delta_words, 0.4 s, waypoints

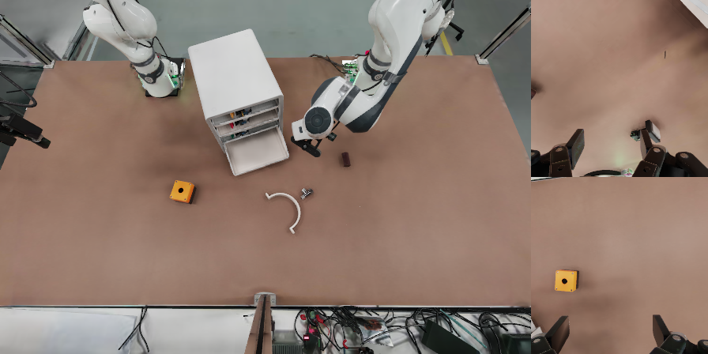R -584 476 259, 1 100 -7, -100 1 9, 85. L 206 809 493, 22 88 43, -82 -8 57, 60. Camera 938, -2 94 33, 100 2 0

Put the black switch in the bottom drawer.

L right 53 down 8 away 88 tipnear 4 cw 31 tipleft 3 close 1
